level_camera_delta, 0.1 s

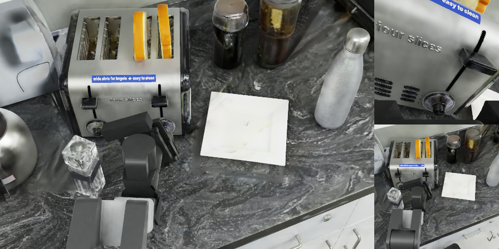R -63 860 618, 7 23 97, 93 -37 2, 37. Camera 905, -1 79 61, 100 1 0

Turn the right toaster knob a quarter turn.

R501497509501500500499
